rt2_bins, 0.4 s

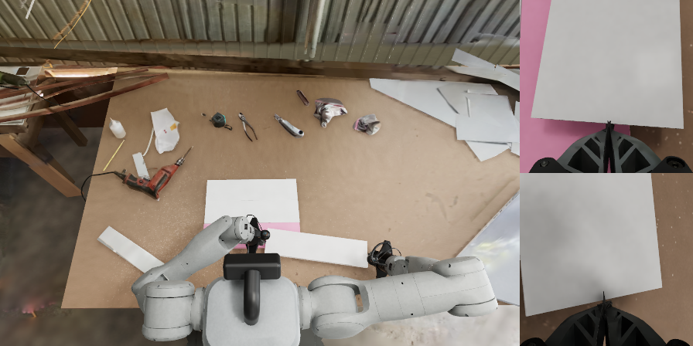R 237 -457 47, 47 18 -87, 87 -24 42, 0. L 297 -43 45, 10 -43 -90, -99 5 -14, 0. Camera -91 -15 1292, 49 -1 -87, -1 -100 1

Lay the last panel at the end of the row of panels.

0 124 180 127 136 128 135 255 111 182 128 128 128 136 255
